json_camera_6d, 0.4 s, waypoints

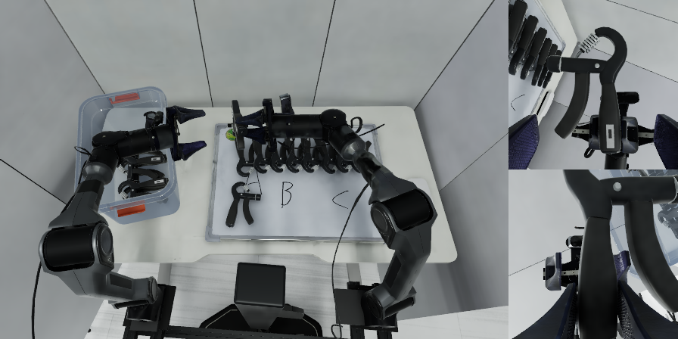R -29 -109 787, -97 -3 24, 13 76 63, 29. L -140 -103 798, 87 -26 42, 6 -79 -61, 84. Camera 961, -1 -47 -88
{"right": {"position": [-0.029, -0.109, 0.787], "rotation": [0.201, -0.647, 0.736, 0.131, 0.762, 0.634], "gripper": 0.029}, "left": {"position": [-0.140, -0.103, 0.798], "rotation": [-0.493, -0.557, 0.668, 0.061, -0.788, -0.613], "gripper": 0.084}}

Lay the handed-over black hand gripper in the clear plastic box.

{"right": {"position": [-0.030, -0.112, 0.776], "rotation": [0.171, -0.658, 0.733, 0.098, 0.752, 0.652], "gripper": 0.000}, "left": {"position": [-0.135, -0.106, 0.789], "rotation": [-0.473, -0.579, 0.664, 0.048, -0.770, -0.636], "gripper": 0.084}}
